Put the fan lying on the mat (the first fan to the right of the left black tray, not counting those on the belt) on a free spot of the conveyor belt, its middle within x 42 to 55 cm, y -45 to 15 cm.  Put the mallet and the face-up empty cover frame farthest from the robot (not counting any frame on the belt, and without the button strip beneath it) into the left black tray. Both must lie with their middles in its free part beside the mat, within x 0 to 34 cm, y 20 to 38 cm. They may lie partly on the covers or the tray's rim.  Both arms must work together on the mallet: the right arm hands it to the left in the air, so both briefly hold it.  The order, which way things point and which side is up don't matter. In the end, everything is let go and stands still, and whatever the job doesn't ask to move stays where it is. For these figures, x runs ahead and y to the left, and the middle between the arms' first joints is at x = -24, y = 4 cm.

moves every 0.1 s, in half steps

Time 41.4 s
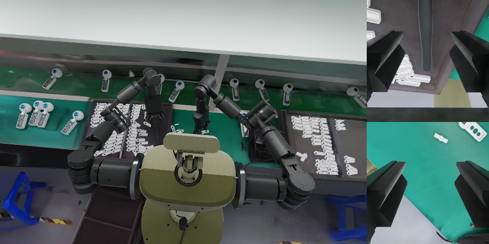C560 R528778390511599490563500578044e579714372 L461790406506593464599499515041e409726390

hold
hold
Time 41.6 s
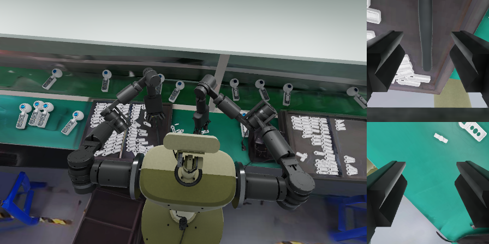C560 R528778390511599490563500578044e579714372 L461790406506593464599499515041e409726390

hold
hold
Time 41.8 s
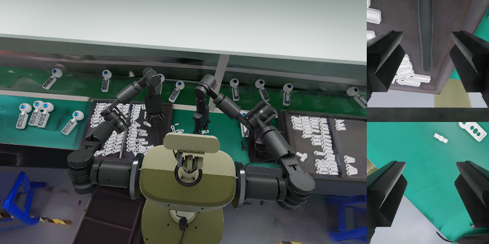C560 R528778390511599490563500578044e579714372 L461790406506593464599499515041e409726390

done
